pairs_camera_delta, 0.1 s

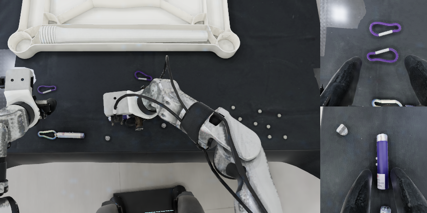R -78 25 722, -49 30 82, -14 -95 26, 22. L -287 -8 698, -6 -23 97, 100 -7 4, 54. Camera 719, 3 -26 -96

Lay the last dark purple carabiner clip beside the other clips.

R: position x=+0 y=-1 z=-5 rotation rx=-0.3 ry=+0.0 rz=-0.4 grip=+1 | L: grip=-1
